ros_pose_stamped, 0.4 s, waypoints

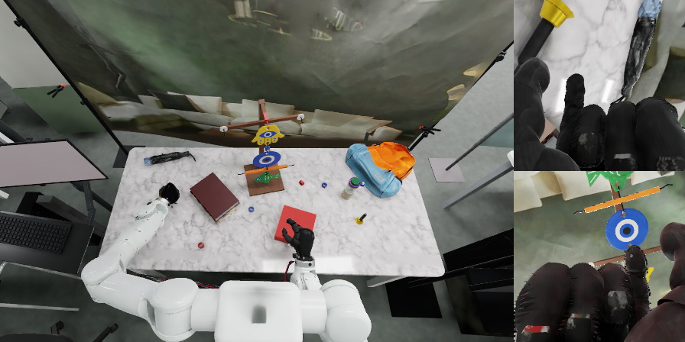R 323 -107 221, 61 73 -31, -76 43 -49, 23, tips -22 -149 180, -17 -171 174, -14 -128 91, -2 -131 77, 6 -133 70. L 510 463 74, 12 39 -91, 97 -22 4, 22, tips -31 148 194, -14 167 190, -29 126 96, -17 127 82, -2 122 75. Camera -26 -5 1291, 49 2 -87, 1 -100 -1
right_pose: {position: {x: 0.3229, y: -0.1067, z: 0.2207}, orientation: {x: -0.527, y: 0.616, z: 0.098, w: 0.577}}
right_gripper: {position: 0.0233}
right_thumb: {thumb_x: -0.0221, thumb_y: -0.1492, thumb_z: 0.1804}
right_index: {index_x: -0.0171, index_y: -0.1711, index_z: 0.1744}
right_middle: {middle_x: -0.0136, middle_y: -0.1275, middle_z: 0.0908}
right_ring: {ring_x: -0.0021, ring_y: -0.1311, ring_z: 0.0769}
right_little: {little_x: 0.0061, little_y: -0.1326, little_z: 0.0704}
left_pose: {position: {x: 0.5100, y: 0.4629, z: 0.0735}, orientation: {x: -0.762, y: -0.612, z: -0.174, w: 0.116}}
left_gripper: {position: 0.0224}
left_thumb: {thumb_x: -0.0312, thumb_y: 0.1481, thumb_z: 0.1942}
left_index: {index_x: -0.0141, index_y: 0.1666, index_z: 0.1900}
left_middle: {middle_x: -0.0289, middle_y: 0.1261, middle_z: 0.0963}
left_ring: {ring_x: -0.0171, ring_y: 0.1268, ring_z: 0.0816}
left_little: {little_x: -0.0022, little_y: 0.1221, little_z: 0.0747}

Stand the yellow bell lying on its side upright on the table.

right_pose: {position: {x: 0.3228, y: -0.1065, z: 0.2207}, orientation: {x: -0.527, y: 0.616, z: 0.097, w: 0.577}}
right_gripper: {position: 0.0265}
right_thumb: {thumb_x: -0.0220, thumb_y: -0.1491, thumb_z: 0.1804}
right_index: {index_x: -0.0169, index_y: -0.1708, index_z: 0.1742}
right_ring: {ring_x: -0.0021, ring_y: -0.1310, ring_z: 0.0770}
left_pose: {position: {x: 0.5110, y: 0.4706, z: 0.0396}, orientation: {x: -0.763, y: -0.592, z: -0.206, w: 0.160}}
left_gripper: {position: 0.0253}
left_thumb: {thumb_x: -0.0305, thumb_y: 0.1488, thumb_z: 0.1940}
left_little: {little_x: -0.0021, little_y: 0.1221, little_z: 0.0748}
